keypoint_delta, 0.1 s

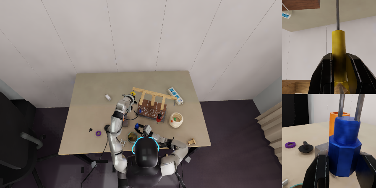R -5 1057 412, -86 0 50, 50 0 86, 30. L -35 889 571, 25 66 71, -94 0 33, 16. Camera 1189, 2 83 56, 100 -3 0

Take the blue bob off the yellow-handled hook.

R500500500515500527485500474 L498501501515498495485498505
